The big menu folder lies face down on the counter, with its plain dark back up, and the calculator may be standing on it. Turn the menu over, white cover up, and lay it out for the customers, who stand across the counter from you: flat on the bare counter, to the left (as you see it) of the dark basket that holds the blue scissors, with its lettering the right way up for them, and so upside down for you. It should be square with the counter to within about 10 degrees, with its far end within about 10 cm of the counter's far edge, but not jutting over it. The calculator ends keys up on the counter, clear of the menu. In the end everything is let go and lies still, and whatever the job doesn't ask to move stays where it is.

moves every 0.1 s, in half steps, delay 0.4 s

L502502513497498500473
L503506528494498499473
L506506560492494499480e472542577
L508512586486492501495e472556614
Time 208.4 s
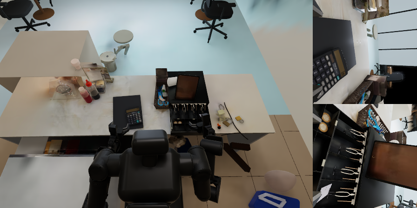C559 R569772378476557579596501528107e567764260 L433776377513530594599502485107e417756241

L514510611484492502500
L515508627483490500500
L517508633482488498500e527538681
L516506634482488498500e526514679
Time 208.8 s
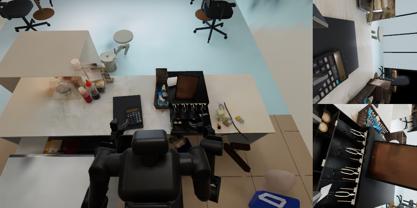C559 R569772378476557579596501528107e567764260 L434780385510537592599500489080e416761251

L514510633480490500500
L516510634480488500500
L515508620483490500500
L516506604484492499500e515454623
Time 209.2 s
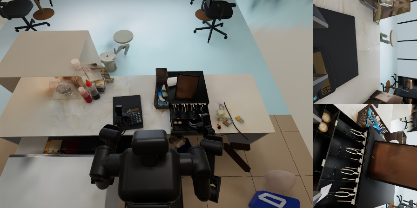C559 R569772378476557579596501528107e567764260 L436785409502552586600500498080e420771283

L508504573489494498500e496460584
L501500549494496502500
L501502522
L505498506
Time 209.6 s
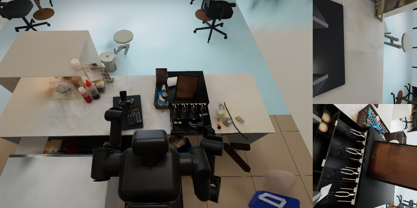C559 R569772378476557579596501528107e567764260 L438789433496564577600500506080e428767313

hold
hold
L499504513499500498500
L498508521497500500500
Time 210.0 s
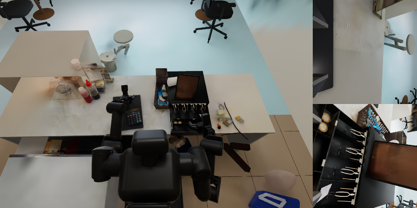C559 R569772378476557579596501528107e567764260 L439789441494567574600500508080e428762324

L496516545493500500500
L495524565490500500500e482448567
L492526575492500499500e482434577
L482532574491500501500
L492536557491500501500
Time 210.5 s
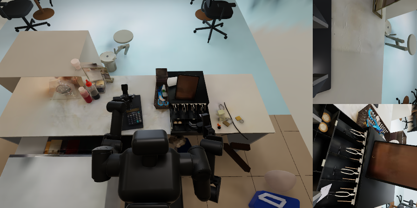C559 R569772378476557579596501528107e567764260 L439791444494568573600500508080e428759328

L498534541493500500500
L502532516
L498528501
L503522483e479516485
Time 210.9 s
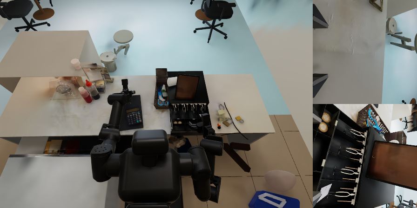C559 R569772378476557579596501528107e567764260 L437798458495573568600500508080e426748341

L505516469e470530472
L499510454
L505506442
L505504432
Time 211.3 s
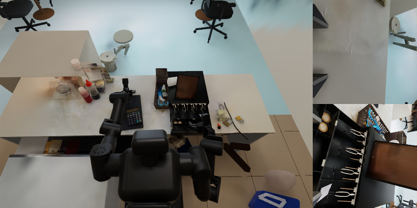C559 R569772378476557579596501528107e567764260 L437804462495575566600499509080e428743345

L504508423
L504512420e465544434
L504514420e464536437
L502514432
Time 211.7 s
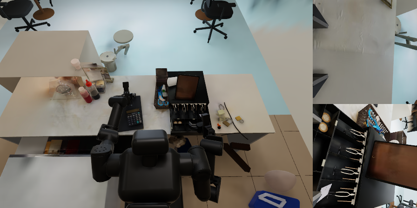C559 R569772378476557579596501528107e567764260 L438804453494574567600500508080e423751337

L507514441
L504516458
L502516472
L500516483
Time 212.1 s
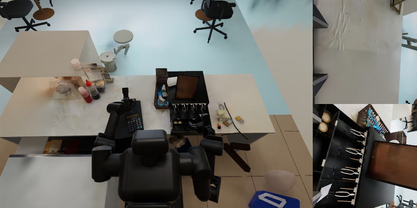C559 R569772378476557579596501528107e567764260 L439803439494574568600500509080e417759326

L499516488e488500494
L499516488e489498495
L499516488
L500516490
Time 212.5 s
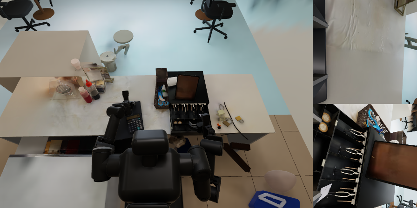C559 R569772378476557579596501528107e567764260 L440803433495573568600499508080e416762320

L500516490
L500516490
L500516490
L499516491
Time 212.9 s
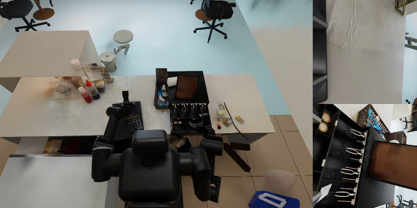C559 R569772378476557579596501528107e567764260 L440803433495573568600499509080e415761320

L500516490
L500516490
L500516490
L500516490
L500508493
L498500494493498500500
L496488505487496499500
L497476520484496499500
L495478541480498497500
L493490552475498496500e509428595
L491500553475498496500e507416591
L487506551478500501500
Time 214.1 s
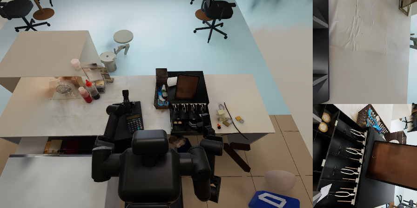C559 R569772378476557579596501528107e567764260 L439802432494578562600500510080e417759324

L495516531487500499500
L501520514
L500522490
L505514479
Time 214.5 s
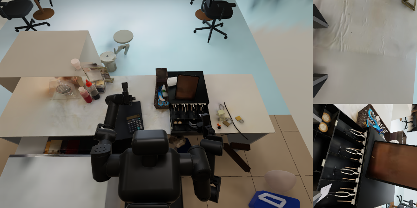C559 R569772378476557579596501528107e567764260 L438802441495588548599500511080e419747340

L503510470e480520480
L501506464e478522476
L497504465
L504504465
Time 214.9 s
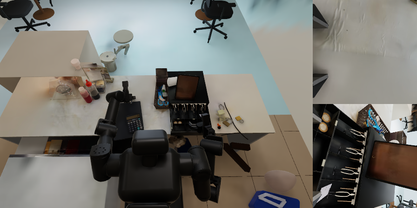C559 R569772378476557579596501528107e567764260 L438805444495589545599500511080e421742345

L503506466
L503506466
L500506473
L500506480e483504490
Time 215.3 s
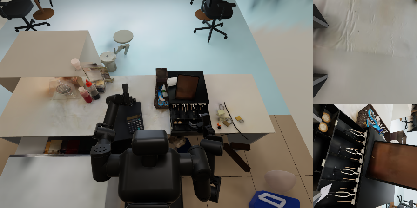C559 R569772378476557579596501528107e567764260 L439806437495589545599500511080e418748339

L499506488e486496498
L496506495
L500504497
L500504497
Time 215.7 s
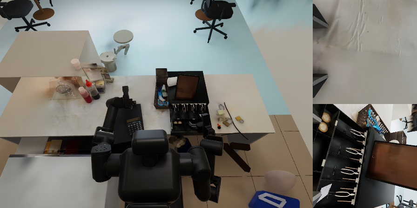C559 R569772378476557579596501528107e567764260 L439806432496589545599499511080e416751335

L500504497
L500504497
L500504497
L499504498
L499502498
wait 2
L500494500497500500500
L498486501
L497460502506504501500
L496438501513506501500
L490426480520518498500
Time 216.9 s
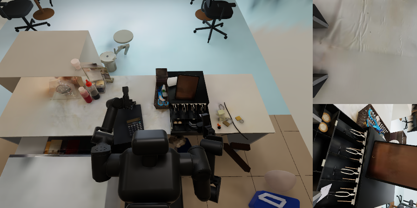C559 R569772378476557579596501528107e567764260 L439806431495590544599500511080e414751334

L487422462526528496500e412506440
L483440436530542493500e376492414
L488458415529556492500
L483480401523560491500
